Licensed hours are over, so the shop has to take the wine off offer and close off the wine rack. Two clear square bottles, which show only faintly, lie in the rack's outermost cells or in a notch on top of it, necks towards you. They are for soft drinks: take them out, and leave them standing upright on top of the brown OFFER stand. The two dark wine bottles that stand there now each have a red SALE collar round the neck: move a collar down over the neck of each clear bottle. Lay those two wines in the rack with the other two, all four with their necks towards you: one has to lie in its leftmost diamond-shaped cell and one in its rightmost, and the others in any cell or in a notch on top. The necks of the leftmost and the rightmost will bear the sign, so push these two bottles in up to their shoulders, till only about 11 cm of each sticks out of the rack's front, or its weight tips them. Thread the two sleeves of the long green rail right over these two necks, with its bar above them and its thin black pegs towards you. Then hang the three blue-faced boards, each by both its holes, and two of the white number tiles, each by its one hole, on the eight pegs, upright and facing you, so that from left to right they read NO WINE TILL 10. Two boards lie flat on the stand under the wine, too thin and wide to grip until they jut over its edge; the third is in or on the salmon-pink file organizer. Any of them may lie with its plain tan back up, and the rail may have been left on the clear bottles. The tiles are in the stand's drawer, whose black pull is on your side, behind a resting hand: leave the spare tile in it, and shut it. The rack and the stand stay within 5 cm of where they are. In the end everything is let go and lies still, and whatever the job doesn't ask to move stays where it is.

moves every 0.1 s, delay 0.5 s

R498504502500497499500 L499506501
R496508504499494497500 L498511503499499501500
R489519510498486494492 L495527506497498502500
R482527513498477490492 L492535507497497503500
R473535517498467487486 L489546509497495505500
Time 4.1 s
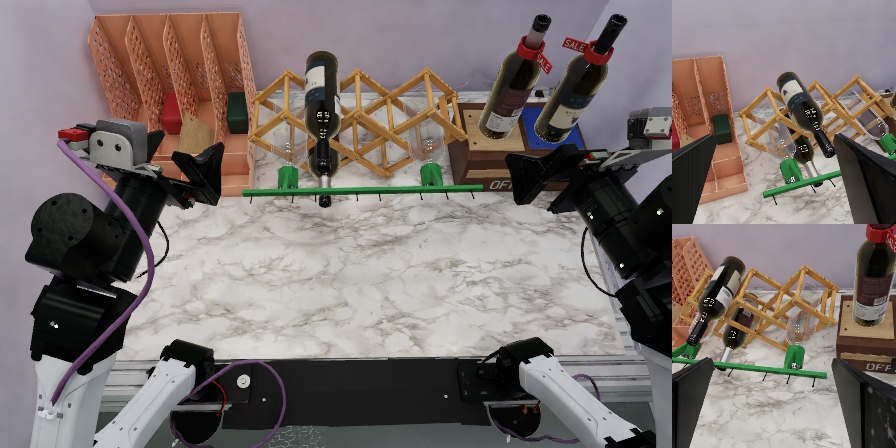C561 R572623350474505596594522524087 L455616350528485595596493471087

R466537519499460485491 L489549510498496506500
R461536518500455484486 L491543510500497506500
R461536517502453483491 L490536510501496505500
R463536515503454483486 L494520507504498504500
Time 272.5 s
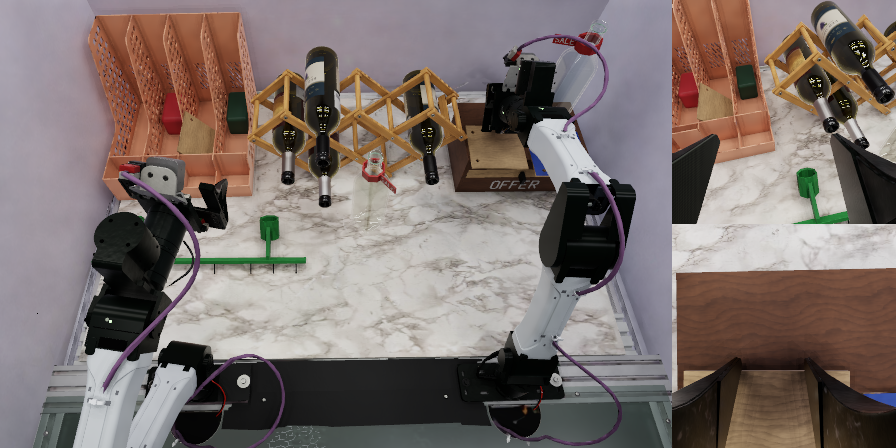C561 R594698430501562578600500499046 L449648358519499598598501481082

R497528483489499500500
R496525485491499500500
R496520486491499500500
R497514488492499500500
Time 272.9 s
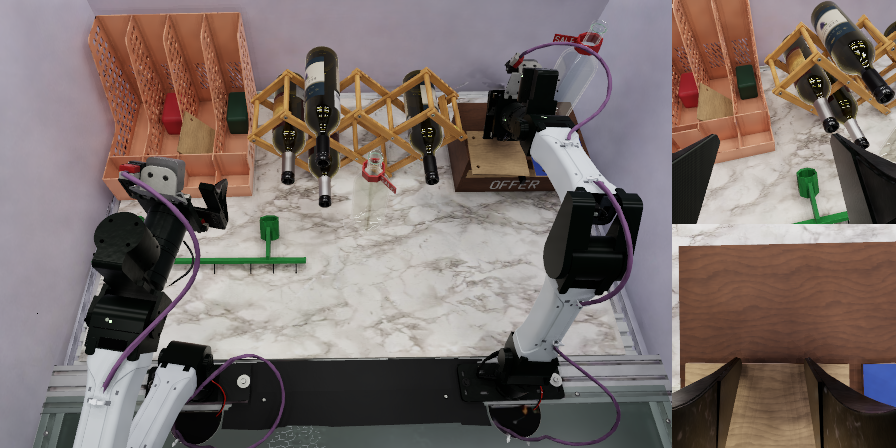C561 R594698426501562578600500499046 L449648358519499598598501481082

R497501491494500500500
R497488494496500500500
R497482496497499500500
R498475501500499500500
R498478503
R497485502
R497493500
R497496500
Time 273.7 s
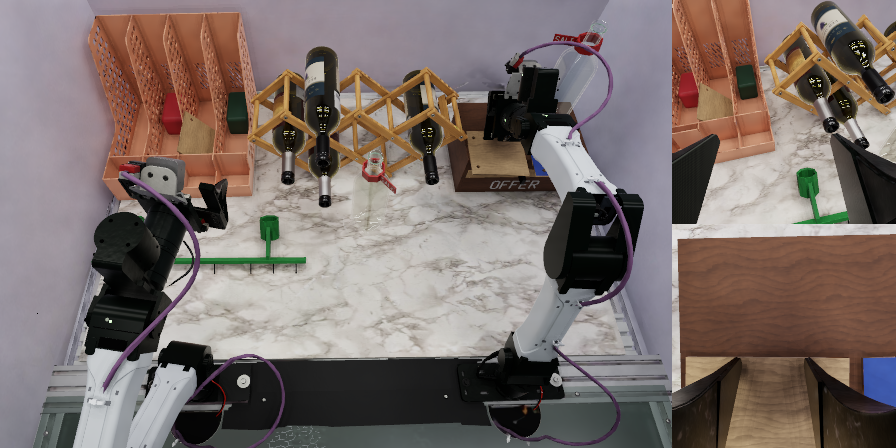C561 R594696424501565576600500499046 L449648358519499598598501481082

R497496501
R498495502
R497494502
R498494502
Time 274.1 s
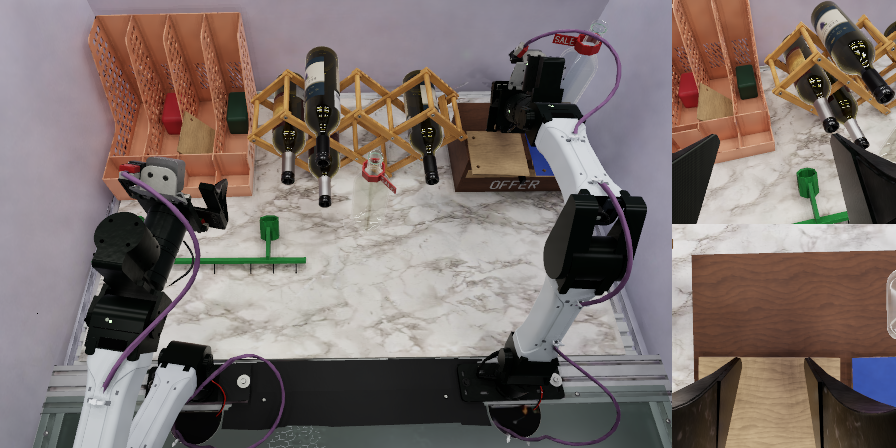C561 R594692425501564577600500499046 L449648358519499598598501481082

R497494502
R497494502
R497494503
R497494503
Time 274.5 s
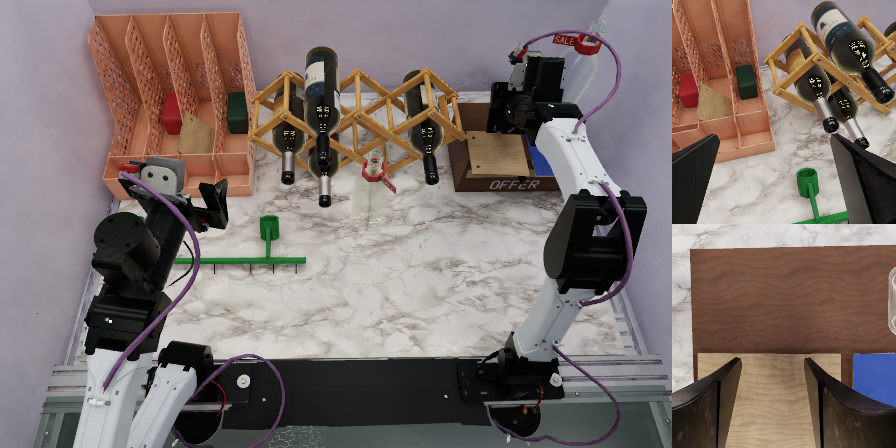C561 R594692425501565576600500499046 L449648358519499598598501481082

R498494503
R497494503
R497494503
R497494503
R498494503
R498494503
R498495502
R498497502
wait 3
R497497495501499501500
R495493489
R488485471502497505505
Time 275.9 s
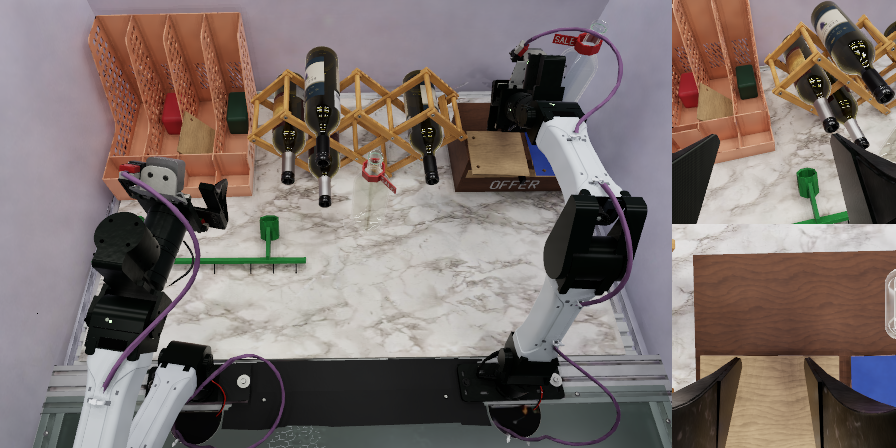C561 R594691425501564577600500499046 L449648358519499598598501481082

R482479454502496507505
R474478435502493510510
R468479427502492511507
R459490424503489509510
R453502425504488506506
R446512431506486501509
R444514438510485496506
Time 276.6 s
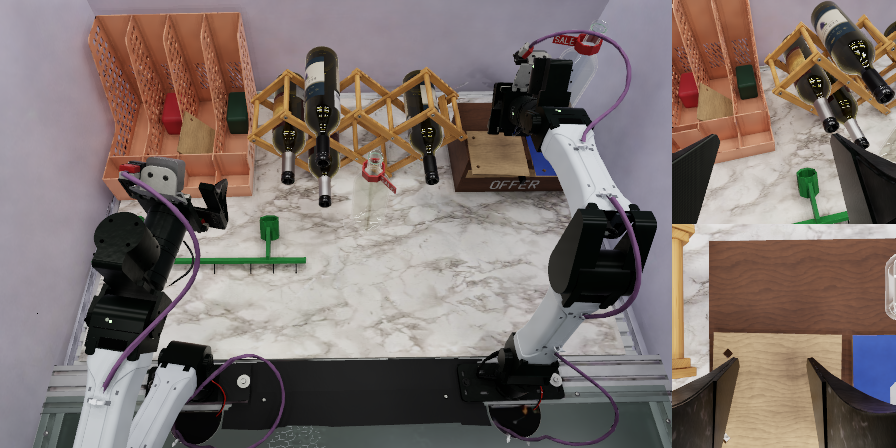C561 R591683415497561579600504501052 L449648358519499598598501481082

R444514446516485492509
R448515449521486489505
R456519453525488490508
R462520457528490493505
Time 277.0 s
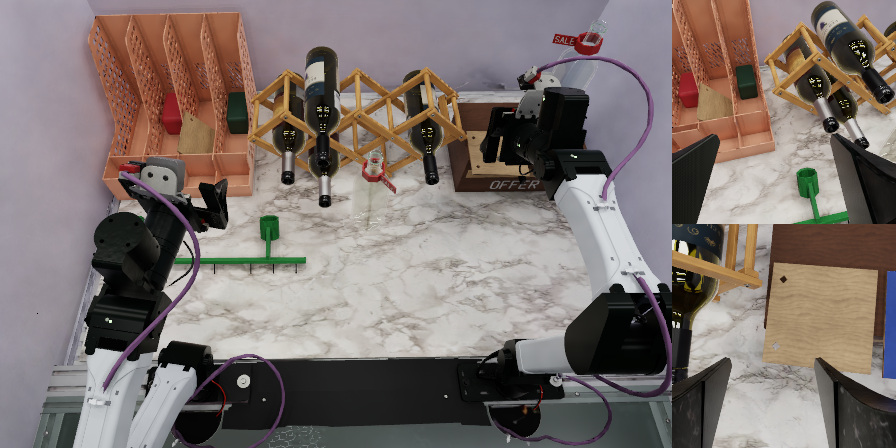C561 R578677390483555582599509514063 L449648358519499598598501481082

R464517472526491498509
R462512484524492503506
R460503509518492510508
R458500526512491514500
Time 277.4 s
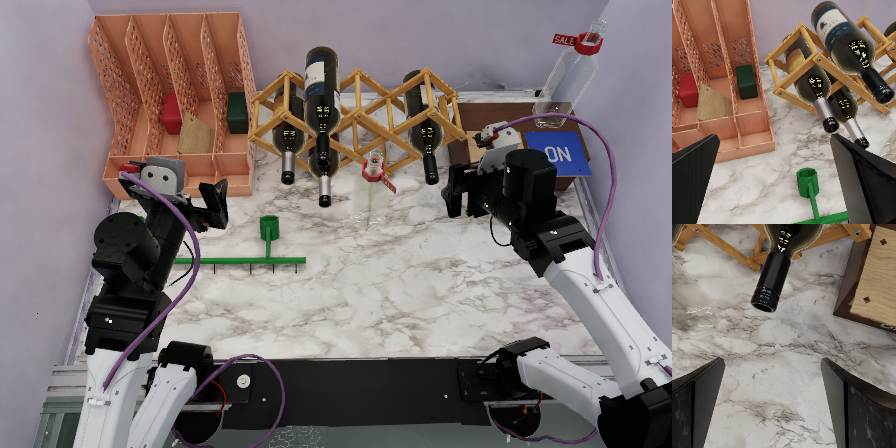C561 R555682366465540585592497540073 L449648358519499598598501481082

R464498531508491515505
R469498528506490515500
R478496515505491513500
R485490507505493511500
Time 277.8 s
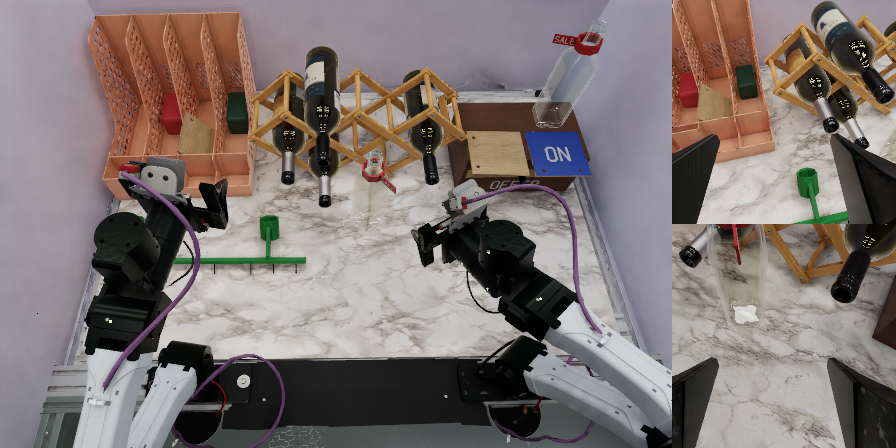C561 R542686359451521585585491551083 L449648358519499598598501481082

R491496502503495507500
R495503500501497504500
R497508501
R499511501
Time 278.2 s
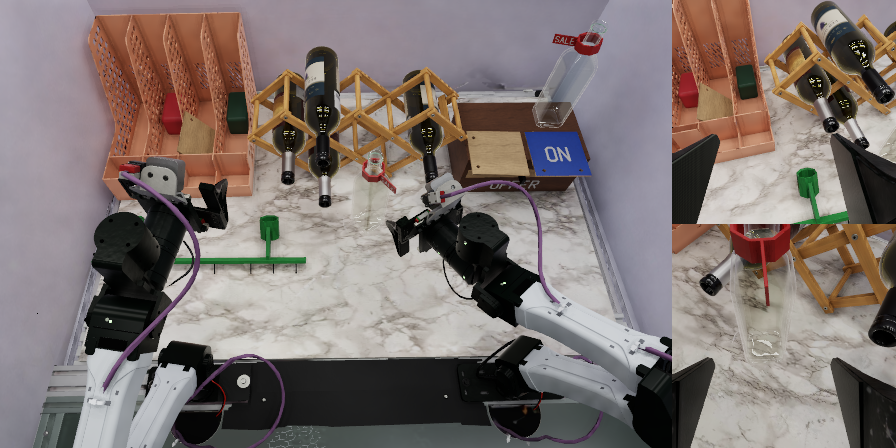C561 R535687367445515582583496556086 L449648358519499598598501481082

R500513501
R500513501
R501514501
R501514501
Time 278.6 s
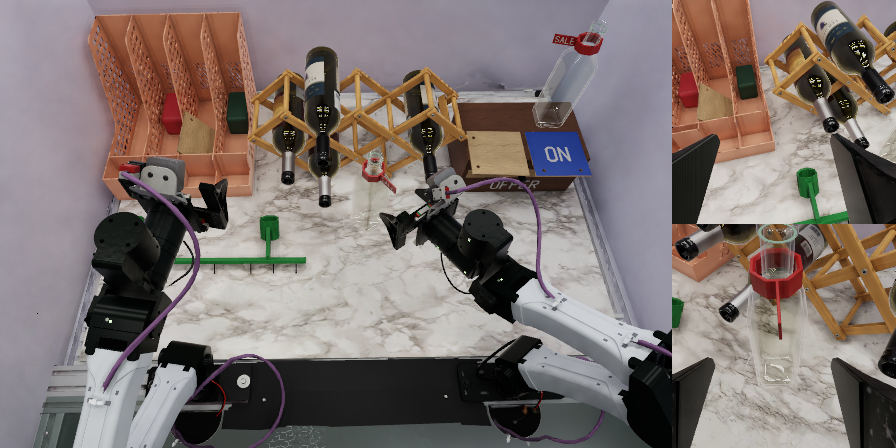C561 R533683368441508580580498559086 L449648358519499598598501481082

R501514501
R501514501
R501514501
R501514500
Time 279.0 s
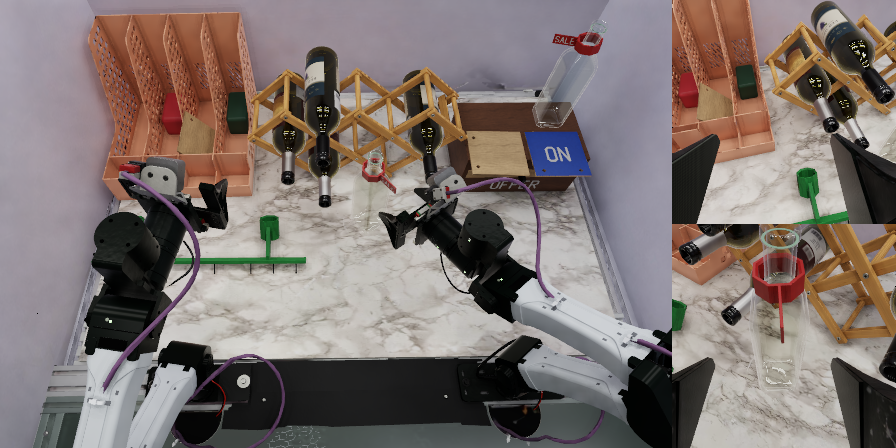C561 R532683368440508580580498560086 L449648358519499598598501481082

R501512500
R501511500
R501511500
R501512500
R501512500
R501512500
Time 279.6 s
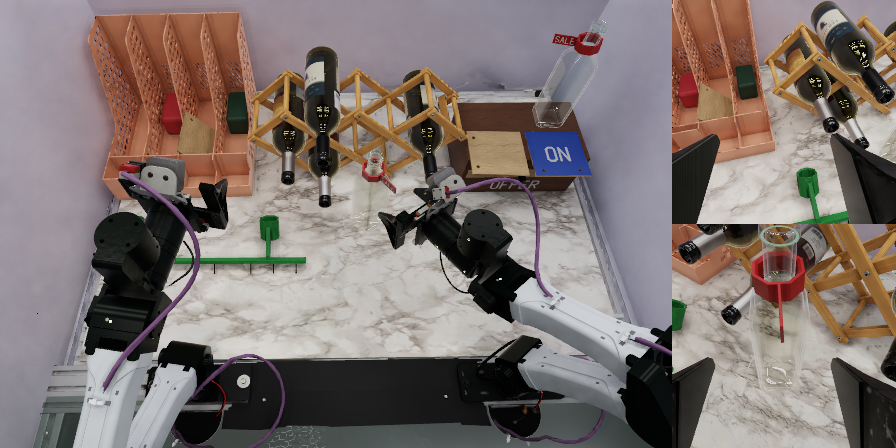C561 R532684368441508580580499560086 L449648358519499598598501481082

R501512500
R501512500
R501511500
R501506500
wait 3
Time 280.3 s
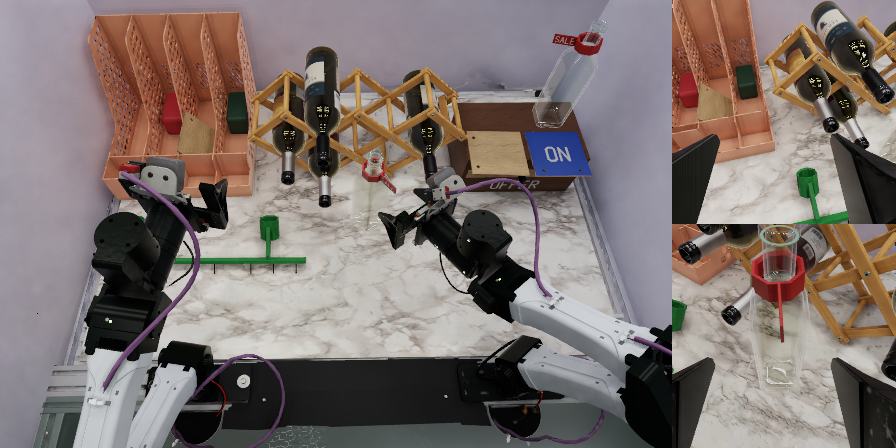C561 R532686368441509580580499560086 L449648358519499598598501481082

hold
hold
R498505503499501500500
R496511507
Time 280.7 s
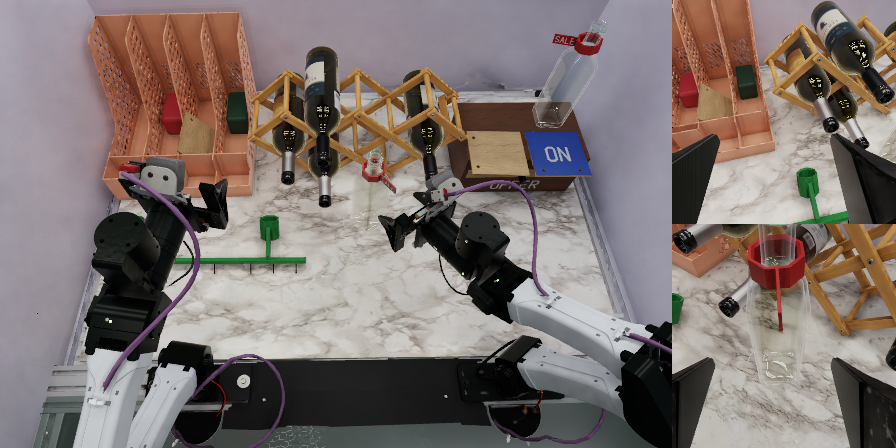C561 R533687368441510580580500559086 L449648358519499598598501481082

R492520513
R489526518
R484518525502501501500
R481505531505500503500
R479493532507500505500
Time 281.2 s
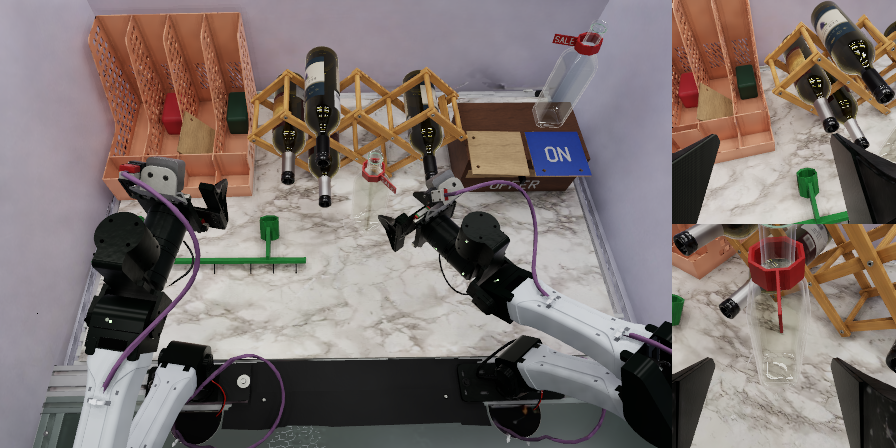C561 R532687368441510580580500559086 L449648358519499598598501481082

R477481534508500506500
R475474533509500506500
R476475532508500505500
R479480527506500504500
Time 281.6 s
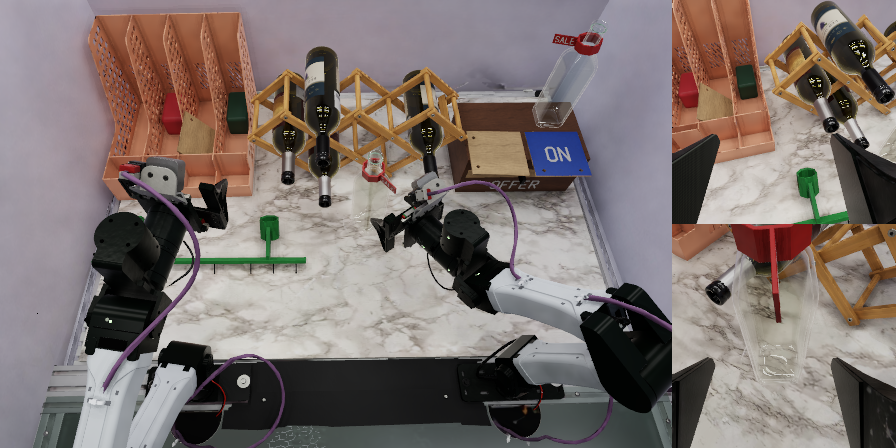C561 R529701374442517580581500559086 L449648358519499598598501481082

R482485523505500503500
R487486516504500502500
R491486512504500502500
R493485509504500502500
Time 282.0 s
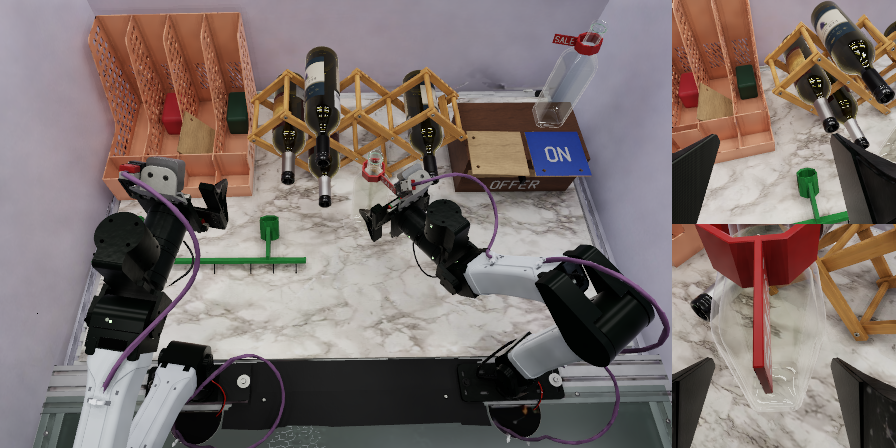C561 R523701382442513580581500559086 L449648358519499598598501481082

R494486508504500501500
R496489503
R499491499502500501500
R499491499502500501460
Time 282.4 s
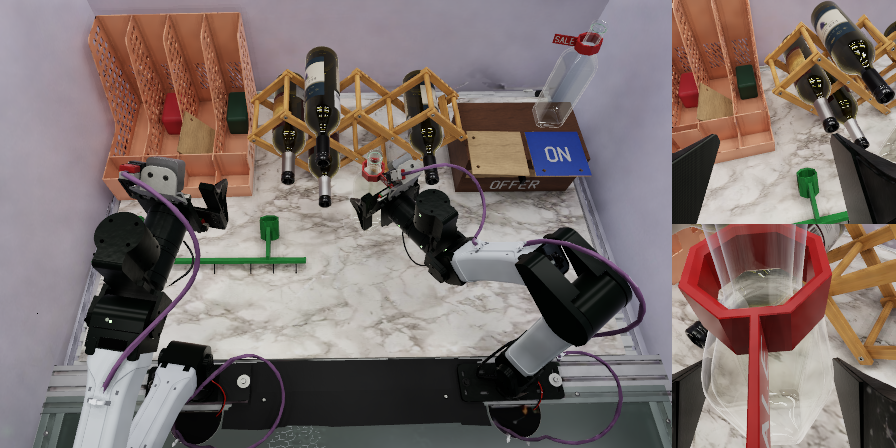C561 R520701387442512580581500559086 L449648358519499598598501481082

R499492499502500501460
R499492499502500500460
R499492499502499500460
R499492499502499500460
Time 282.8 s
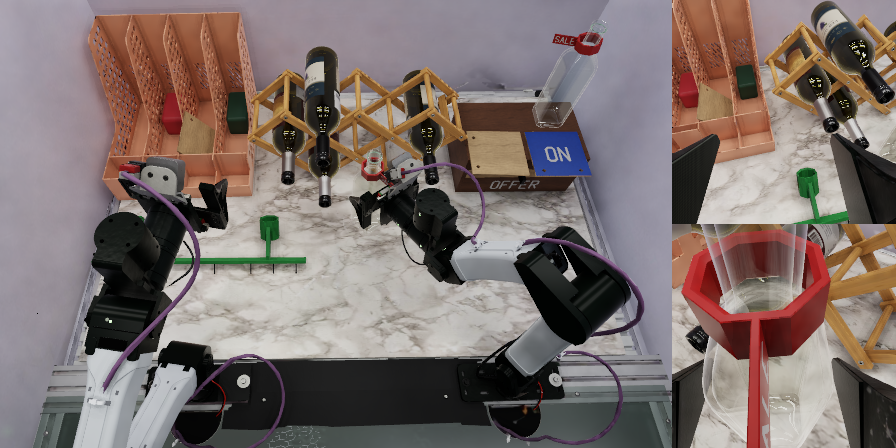C561 R519700387442511580581500559086 L449648358519499598598501481082

R499492499502499500460
R499492499
R499492499
R499493499
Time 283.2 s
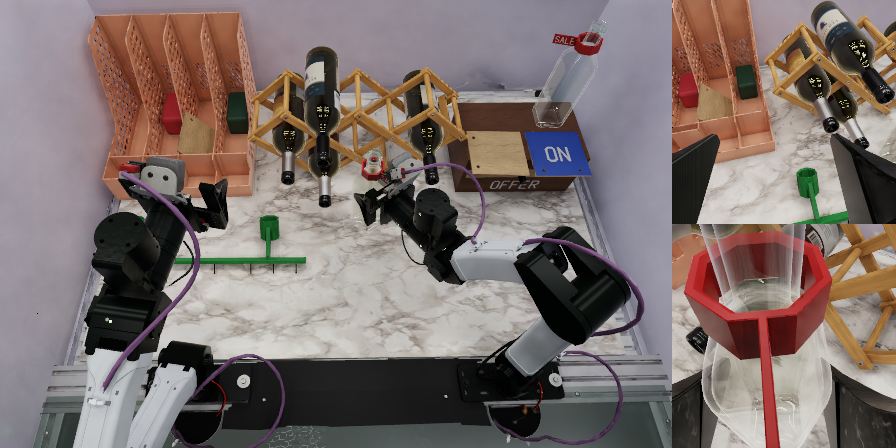C561 R519700387442511580581500559063 L449648358519499598598501481082

R499493499
R499493499
R499493499
R499493499
R499493500
R499493500
R499493501
R499493501
R500493502
R500493502
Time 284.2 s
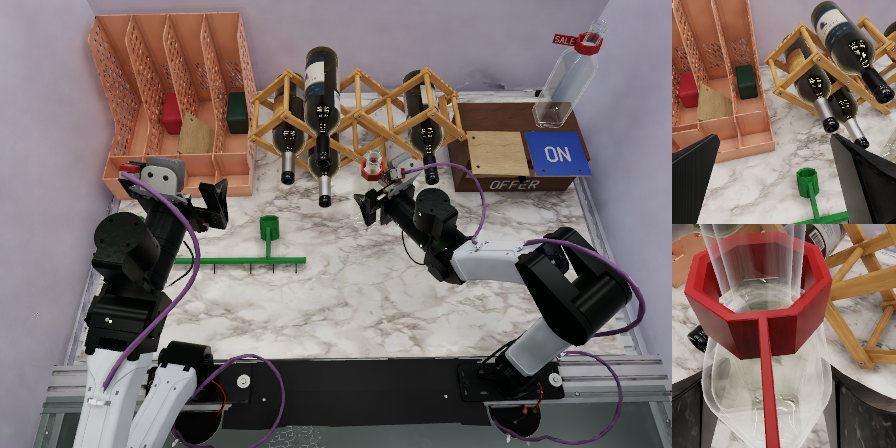C561 R519700387441511580580500559063 L449648358519499598598501481082

R499493502
R500493502
R500493502
R500493502
R499493502
R499493502
R500493502
R500493502
R499493502
R499493502
R500493502
R500493502
R498455507510502508490
R496417512518503514490
R497403510518502514490
R497391509518501515490
R509393505513500515490
R522406500506500514490
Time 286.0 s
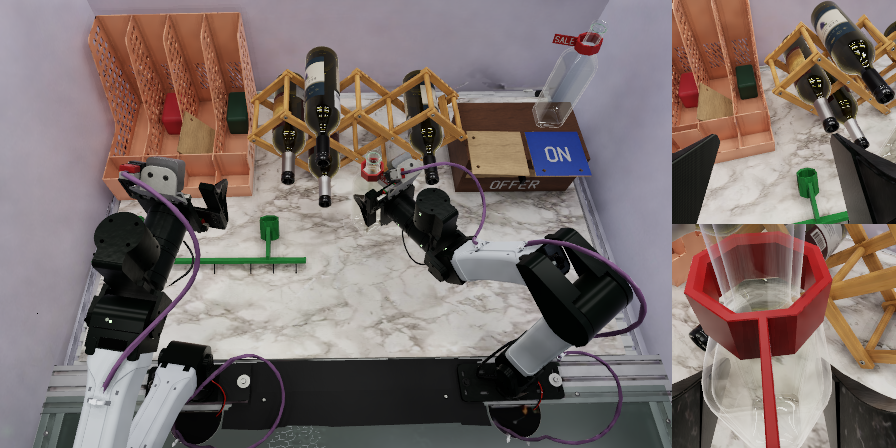C561 R519700386441512580580500560063 L449648358519499598598501481082

R533411498500500513490
R537411497496500514490
R536406497498503514490
R536402496500506514490
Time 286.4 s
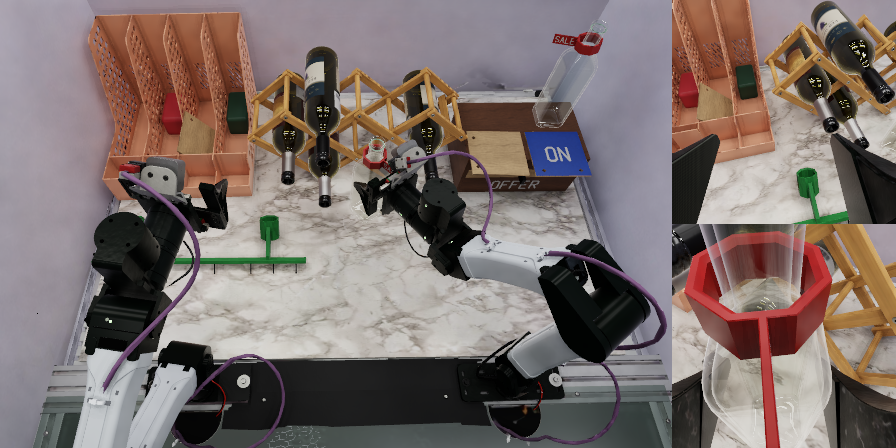C561 R519682387440501580580500560063 L449648358519499598598501481082

R538404496504513511490
R541407498505520509490
R547411501508528507490
R554413504511536505490
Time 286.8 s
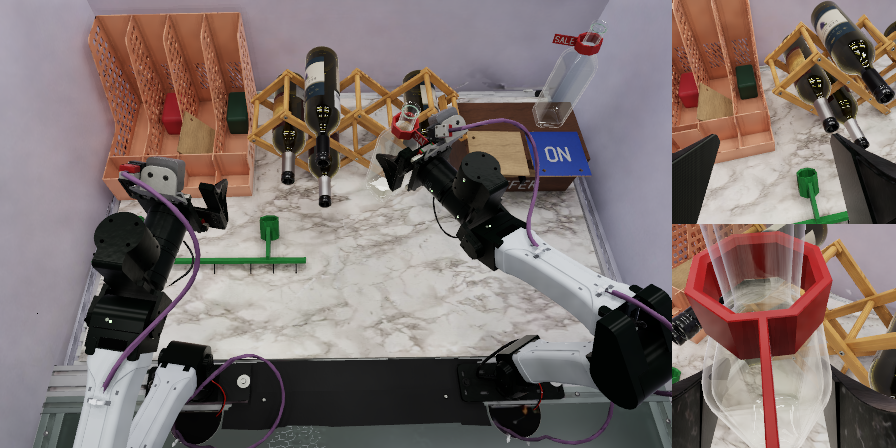C561 R532661387443500582582509557063 L449648358519499598598501481082

R557424511512538503490
R559433516512537501490
R555450526511532500490
R552465536509527498490
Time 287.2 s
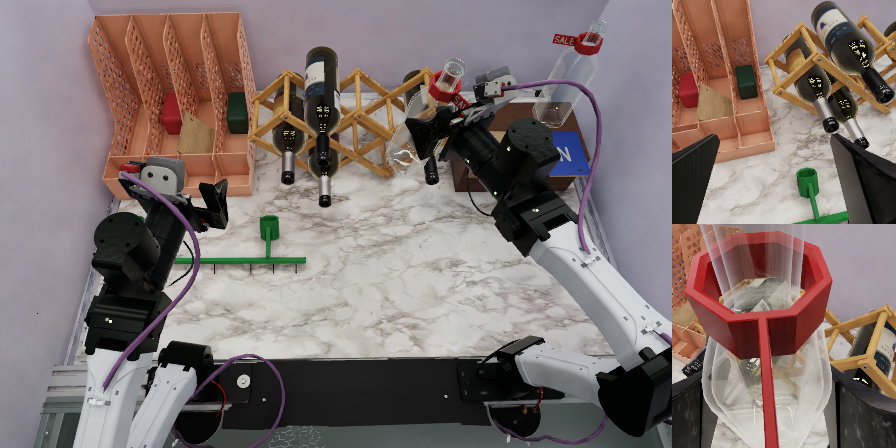C561 R542637386454496589588512546063 L449648358519499598598501481082

R549483546507521497490
R546490551507516498490
R540492554508509499490
R534490557510504499490
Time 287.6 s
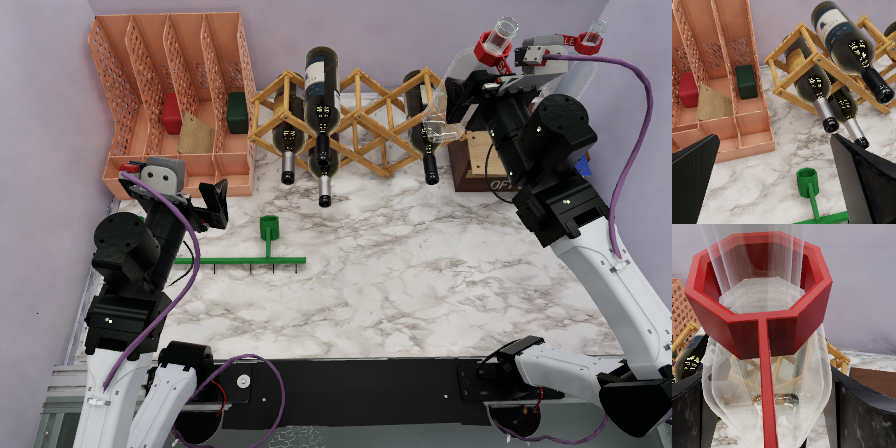C561 R557621388483488598598509518063 L449648358519499598598501481082

R529490561511499500490
R527491564511496499490
R526491566512494499490
R526491566512494499490
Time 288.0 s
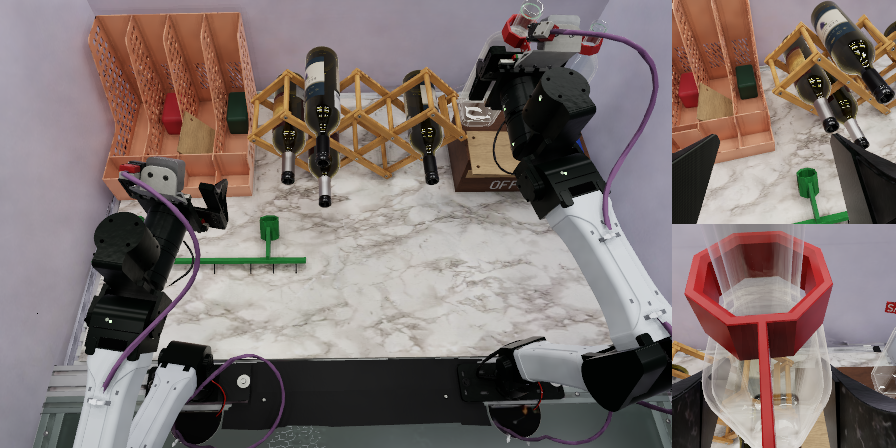C561 R573630403503497600600502497063 L449648358519499598598501481082

R521488561514494498490
R516485556516495497490
R507492538516496497490
R501500524515497497490
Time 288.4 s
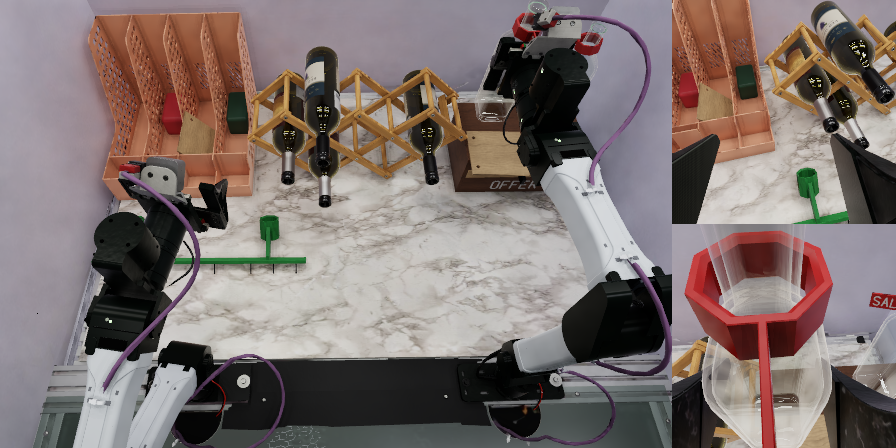C561 R585644422504506600600500496063 L449648358519499598598501481082

R499493513515498498490
R499489509515499498490
R501481509515500499490
R502475510515500499490
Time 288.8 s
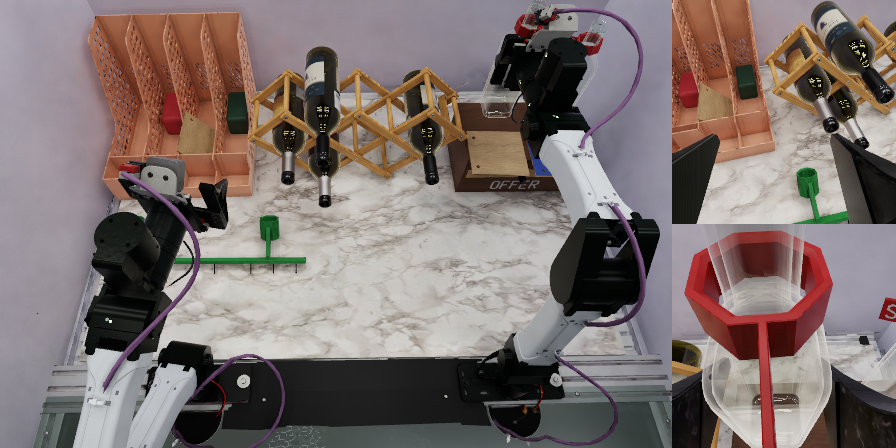C561 R592658438500512599600500500063 L449648358519499598598501481082

R502473510515501499490
R502474509514501499490
R502494506505501500490
R501515502497501501490
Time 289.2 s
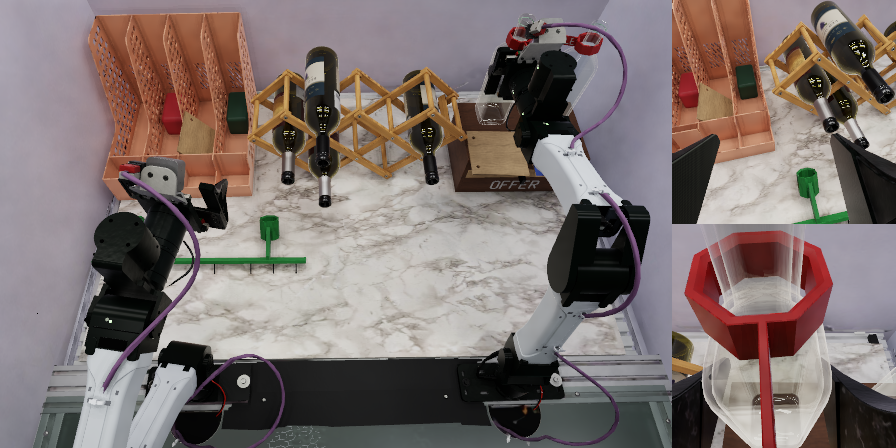C561 R591665438498511599600499502063 L449648358519499598598501481082

R501514502497501501525
R501509503499501501525
R501499505502501501524
R501502504
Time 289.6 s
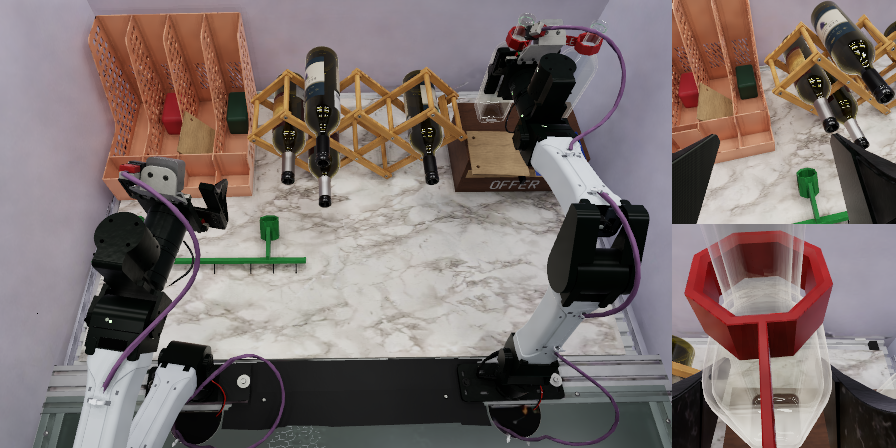C561 R591664439497508600600499503063 L449648358519499598598501481082

R501504504
R501505503
R501505503
R501505503
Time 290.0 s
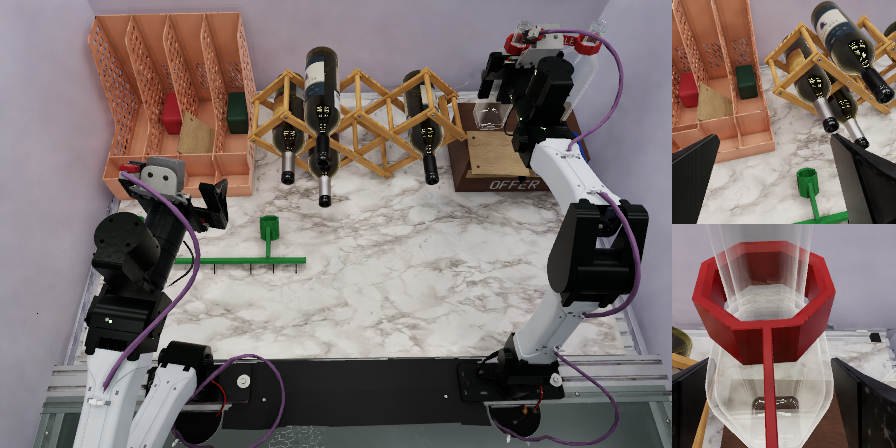C561 R591666438498510599600499503086 L449648358519499598598501481082

R501505503
R501505503
R501505503
R501505503
R501505503
R501505503
R500505503
R500504503
R500504503
R500503502
R500503502
R500503502
R500503502
R500503502
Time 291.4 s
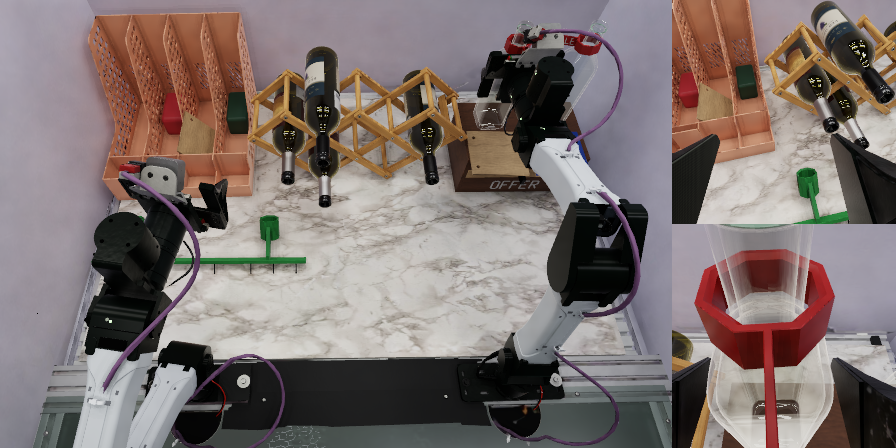C561 R591667438498510599600500503086 L449648358519499598598501481082

R500503502
R500502502
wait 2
R500497500
R500497500
R500498500
R500498500
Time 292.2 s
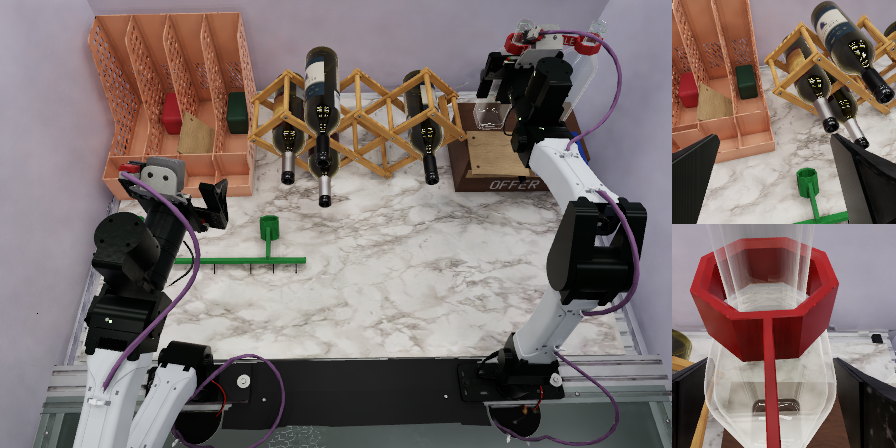C561 R591668439498511599600500503086 L449648358519499598598501481082

R500498500
R500498500
R500497494
R501496487
R501495473499501500500
R502494459
R498491446
R494488440499502500500
R485492439496504501500
R479502439492506501500
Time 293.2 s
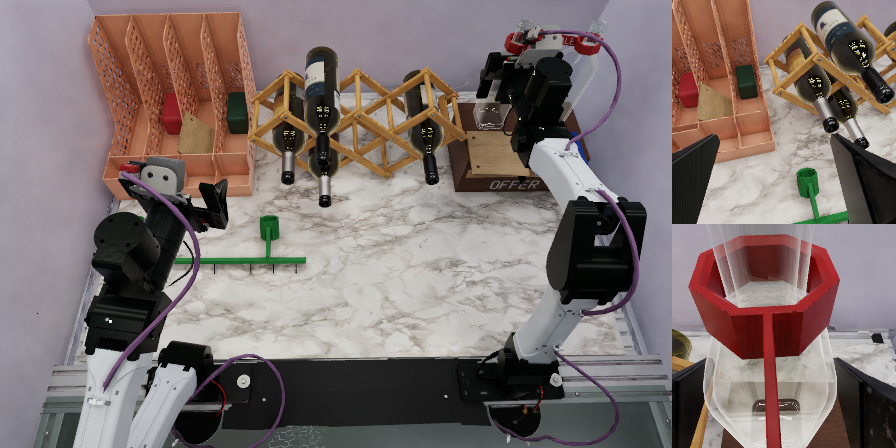C561 R591669438498511599600500502086 L449648358519499598598501481082

R463513437485508502500
R456523434480511502500
R455528431476514501500
R458532428475517500500
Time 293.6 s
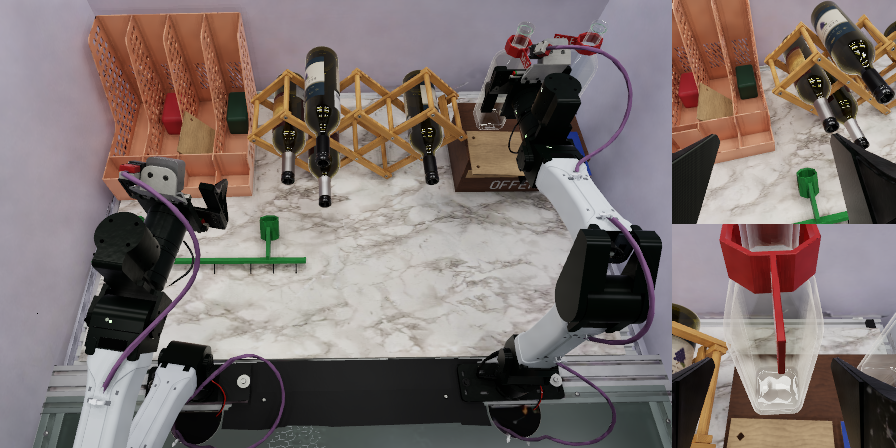C561 R591664423500510600600500500086 L449648358519499598598501481082

R464533429474519500500
R467527430477521499500
R469523435480520500495
R468526439482519499495
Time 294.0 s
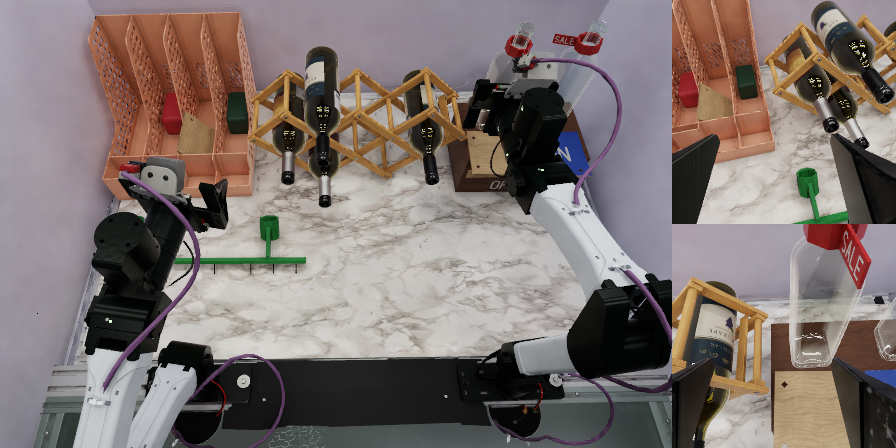C561 R573661407502518598600503497086 L449648358519499598598501481082

R467535446483516498495
R465540449485514497500
R464539454489512498500
R462535459492510500500
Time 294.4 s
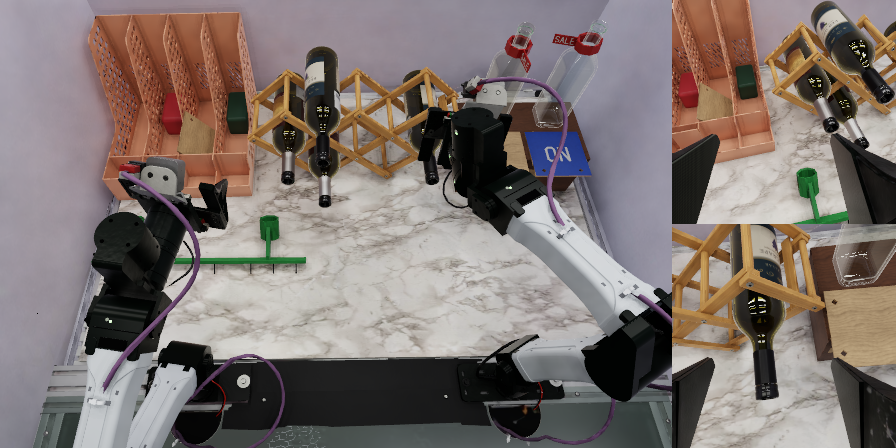C561 R553665388509537592599506488085 L449648358519499598598501481082

R460533466496507502500
R457533472499505503500
R453534478502502504500
R448534484504500504500
